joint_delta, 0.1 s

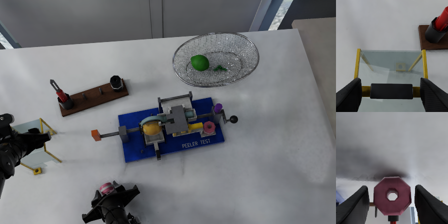R joints 80 132 -83 -73 37 -68, 229 180 22, 66 30 -69, -42 91 0, 49. L joints 12 87 -48 -7 18 3, 369 386 148, 60 15 -78, 24 -97 0, 65. Camera 84 9 893, 41 -3 -91, -7 -100 0

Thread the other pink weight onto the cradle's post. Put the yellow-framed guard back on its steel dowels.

R500500500500500500459 L500500500498500503460
